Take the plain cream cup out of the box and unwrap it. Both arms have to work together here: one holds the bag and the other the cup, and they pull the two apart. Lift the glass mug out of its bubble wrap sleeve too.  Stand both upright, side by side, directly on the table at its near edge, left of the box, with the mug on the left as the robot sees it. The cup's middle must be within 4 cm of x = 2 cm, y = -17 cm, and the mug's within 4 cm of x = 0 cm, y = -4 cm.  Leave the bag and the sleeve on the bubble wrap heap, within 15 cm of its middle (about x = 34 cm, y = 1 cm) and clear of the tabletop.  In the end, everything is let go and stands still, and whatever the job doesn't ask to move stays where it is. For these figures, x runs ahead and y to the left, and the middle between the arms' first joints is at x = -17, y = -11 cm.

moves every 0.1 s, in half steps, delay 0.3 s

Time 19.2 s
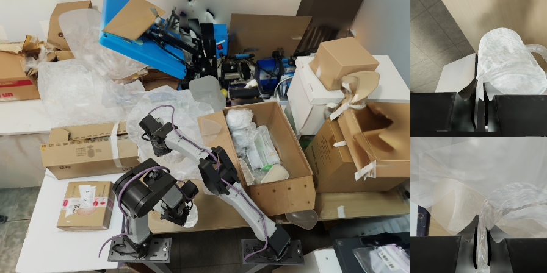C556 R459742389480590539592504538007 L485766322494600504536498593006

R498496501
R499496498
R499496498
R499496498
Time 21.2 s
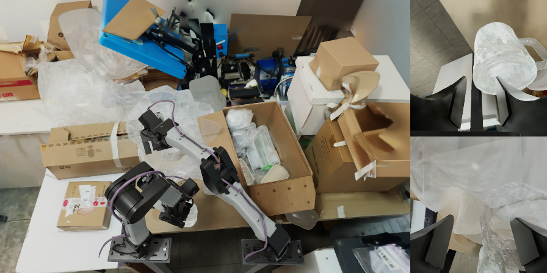C556 R458737393477587543593507536086 L485762323494600507535496593044

R644408464495532489500 L451472458484506514500
R664446475494540487500 L465486465487506510500
R675472481494546483500 L479492477492506506500
R675480481495548485500 L485492487495506504500
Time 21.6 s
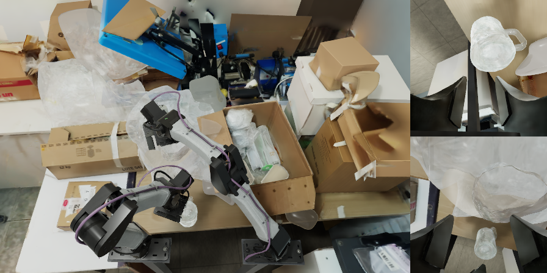C556 R467718387481588543594505533086 L482747325496599510533492594044

R666474480498548486500 L490490491
R664466479501548488500 L490490493
R664464479503548488500 L493492494
R668468473500546485500 L497494497
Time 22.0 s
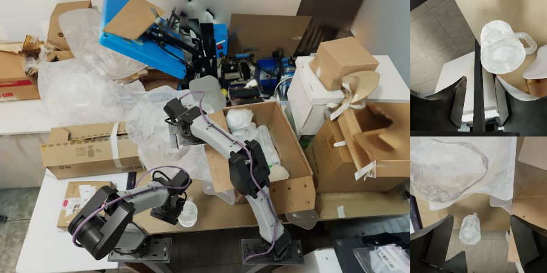C556 R491717385497591540599497514086 L480746322493600506534497594044

R669472471499546483500
R669476466496546482500
R673480460494546481500
R673480456492546482500
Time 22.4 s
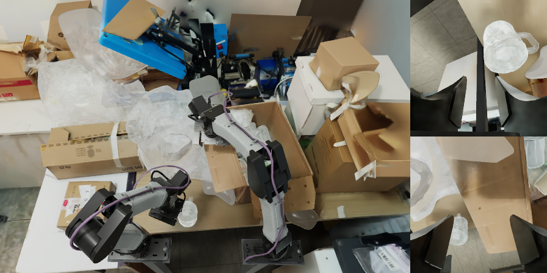C556 R518714384514591539599491487086 L479745321492600505536498593044

R665494453492544482500
R654508449492542482500
R630544448492538482500
R609570454493534484500
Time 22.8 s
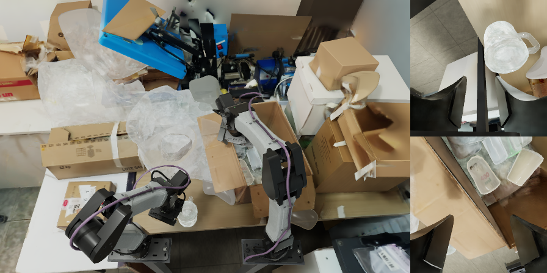C556 R543713384529590532591484463086 L478745321492600505536498593044

R587598465498532486500
R578612478502532486500
R571632483501528488500
R570646484500524489500
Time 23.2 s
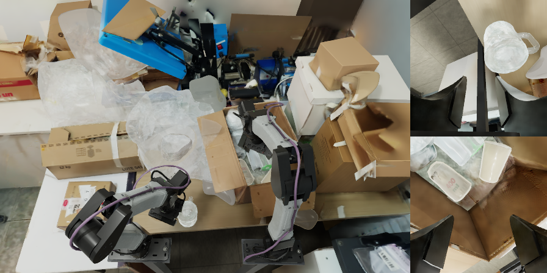C556 R563722377542589519581473447086 L478745321492600505536498593044

R563638483500516491500
R556624488506510493500
R541590495506504495500
R531566497506500495500
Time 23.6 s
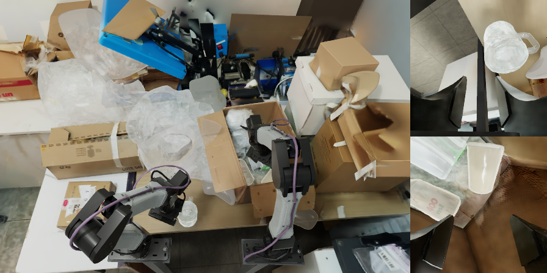C556 R574742374548587511571469437086 L478745321492600505536498593044

R521534497502496495500
R515518489499496494500
R512510482496496495500
R513510475491498495500
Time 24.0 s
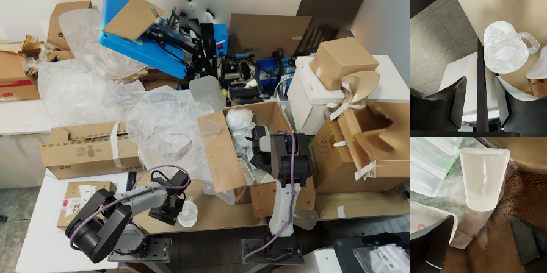C556 R579756374549587511568470433086 L478745321492600505536498593044

R512510468489498496500
R512510468489498496500
R509508472489498496500
R507504482492498497500
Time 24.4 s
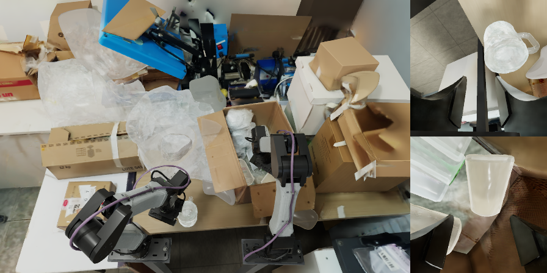C556 R579757376549586515568473432086 L478745321492600505536498593044

R502500490
R501502493
R500502491
R499502492
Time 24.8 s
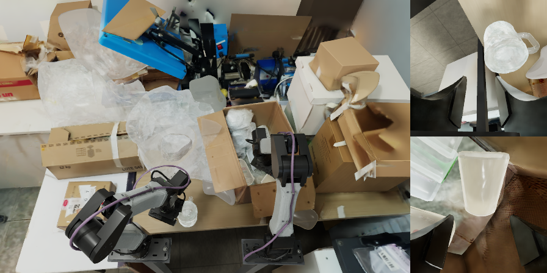C556 R581758373550585513568470434086 L478745321492600505536498593044

R499502494
R499500494
R499500494
R500500496
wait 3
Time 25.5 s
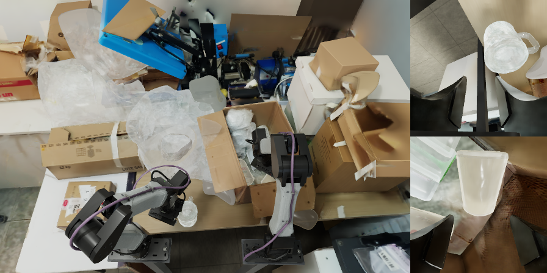C556 R581758373551585512568469434086 L478745321492600505536498593044

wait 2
R503510501
R507520501
R515542500502500499500
R521556502
R524566509508498499500
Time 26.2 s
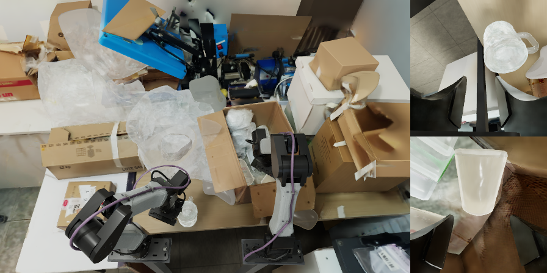C556 R581759372551586511568468434086 L479745321492600505536498593044

R524568520513496499500
R523560527515496500500
R520554530517496499500
R516538530515498500500
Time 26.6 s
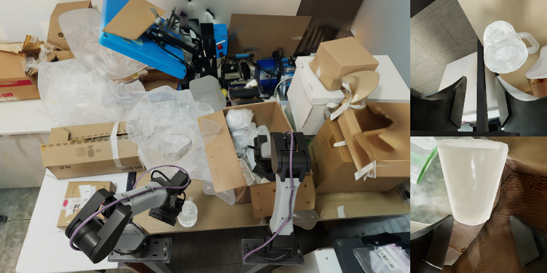C556 R584768368551586506568464436086 L479745321492600505536498593044

R510526526513498501500
R504512524512498501500
R502506523511498500500
R498502521509498500500
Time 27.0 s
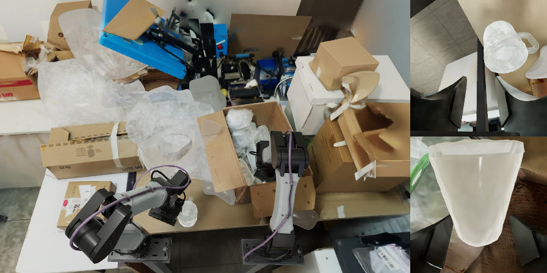C556 R587776368551585508568465435086 L479745321492600505536498593044

R499502518509498500500
R499502518509498500500
R497502519509498500500
R498502516507498501500
R499500512
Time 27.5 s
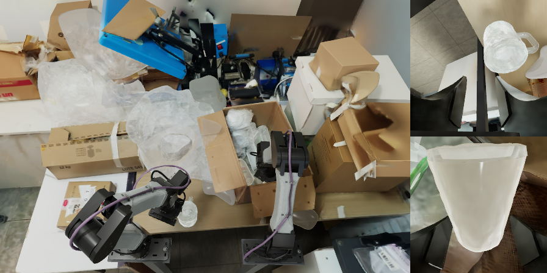C556 R588777368551585509568466435086 L479745321492600505536498593044

R499500507
hold
hold
R497502499501500502460
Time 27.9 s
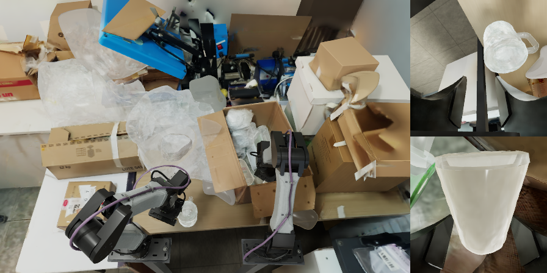C556 R588777370552585512568467435086 L479745321492600505536498593044

R497502499501500502460
R497502499501500502460
R497502499501500502460
R497500499501500502460
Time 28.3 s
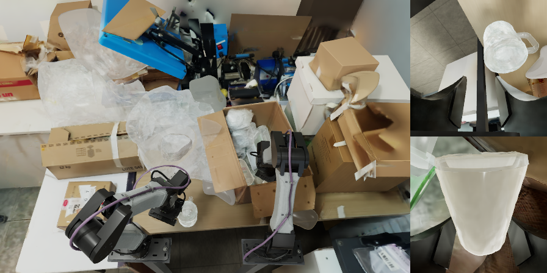C556 R588777371552585512569468435073 L479745321492600505536498593044

hold
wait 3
R494492501
R492484501
R482456504
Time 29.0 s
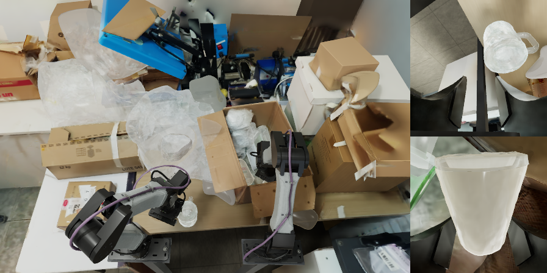C556 R588777371552585513569468435073 L479745321492600505536498593044

R471428509
R459384512503496501490
R448348521508488499490
R441328524515470495490
R440324518519456494490
R442330508517438490490
R445332509521426488490
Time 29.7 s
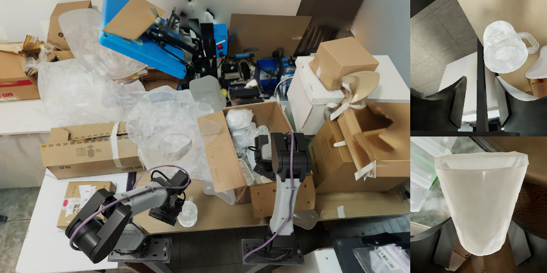C556 R583764373550585517572471437073 L479745321492600505536498593044

R443332515525418487490 L497492503500502496500
R441330520527414486490 L497484508501504493500
R432340519530410489490 L488452518505512482500
R424354512529408491490 L484426523506524473500
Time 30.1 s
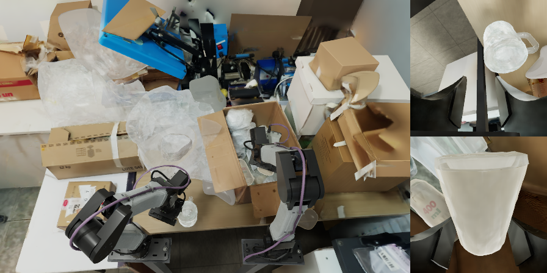C556 R574739375543580541587476457073 L479745321492600505536498593044

R408390484526406495490 L476394526505536463500
R389414468524404500490 L474378520505550456500
R374440449523402507490 L477370512502560451500
R365450442525402511490 L484368507504568446500
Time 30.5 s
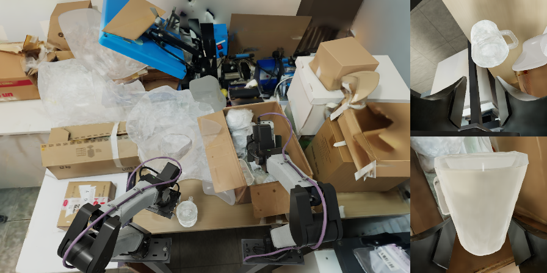C556 R565718376522572566597477492073 L476736328502599514536486592044

R360454438526404515490 L498368505504572441500
R355450436528404518490 L507370506505574438500
R353446436529404522490 L541384504507572433500
R353442436530404524490 L569394507510568430500
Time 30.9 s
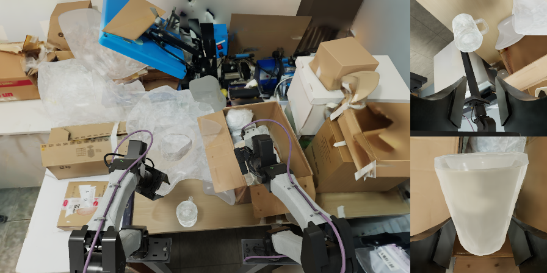C556 R550713366488568572591479535073 L468715339524595521546470584044

R360442438530408524490 L602420503510562430500
R368440441531412526490 L618434509508554431500
R395440455529430522490 L609452504506542440500
R416440470527446521490 L586460506504530450500
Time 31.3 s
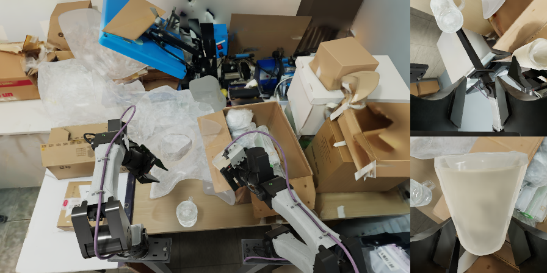C556 R531713354452563561569484571073 L470698345551584515559452565044

R442442489525466517490 L553472505502516466500
R460446498523478516490 L532478508502508475500
R471450504519486513490 L521484508503506481500
R476454504518490512490 L517488508502504484500
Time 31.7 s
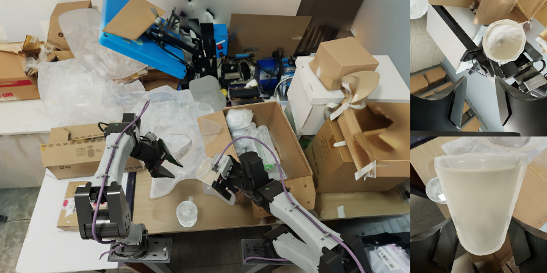C556 R518712346431557545545485588073 L483693345571571504559438551044

R478456505518492512490 L516490506501504487500
R478456505516492512490 L516492506501504487500
R483460506516494511490 L512492503500504489500
R487468506512496508490 L508494503500502491500
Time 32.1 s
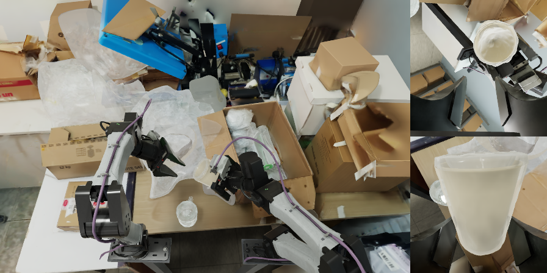C556 R516711345428555543541484590073 L485691346573568504558435549044

R493480503506498504490 L504496500
R497490503
R499494503
R499494503
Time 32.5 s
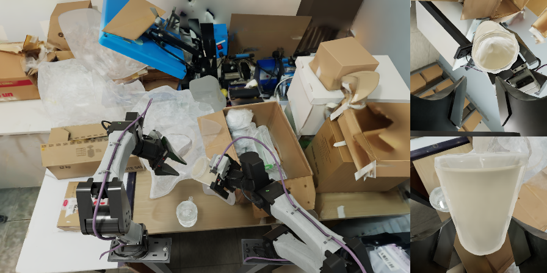C556 R514707346425549544539480590073 L486691346577564503555432549044

R499494503
R499494503
R499494503
R499494503
R500494504
R501496502
hold
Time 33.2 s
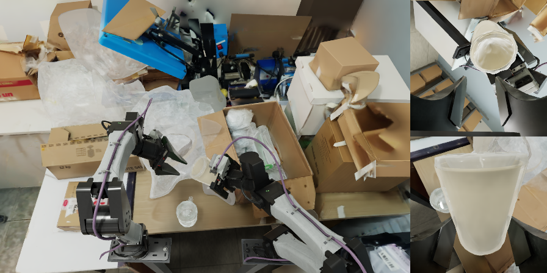C556 R514706346424549543539480590073 L487690346578563503554431548044

R502504499
R502504499
R502504499
R502504499
